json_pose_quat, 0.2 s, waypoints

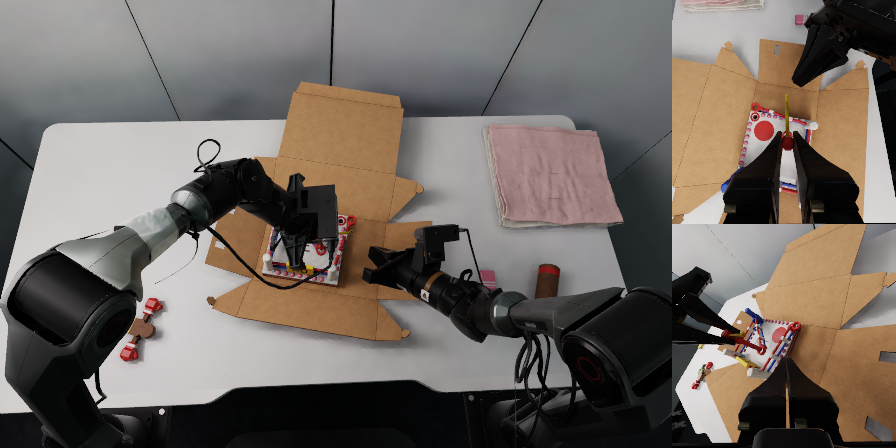R 289 -105 95, 62 55 -56, 27 -82 -51, 0. L 314 -5 128, 0 -51 -86, -100 0 0, 13. Camera 6 3 859, 41 -5 -91, -4 -100 3
{"right": {"position": [0.289, -0.105, 0.095], "rotation": [0.299, -0.882, -0.028, -0.363], "gripper": 0.000}, "left": {"position": [0.314, -0.005, 0.128], "rotation": [0.187, 0.682, -0.681, 0.188], "gripper": 0.013}}

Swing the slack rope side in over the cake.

{"left": {"position": [0.314, -0.005, 0.118], "rotation": [0.186, 0.681, -0.684, 0.186], "gripper": 0.000}}
